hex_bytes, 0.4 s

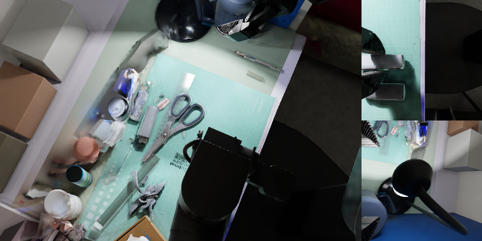R 88 678 383, -54 82 20, 29 -4 96, 105. L 68 849 76, -1 100 -6, -40 -6 -91, 29. Camera 878, 0 97 23, 100 0 0

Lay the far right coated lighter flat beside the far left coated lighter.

8008008008008008000007F77F47EA81880A7F1999
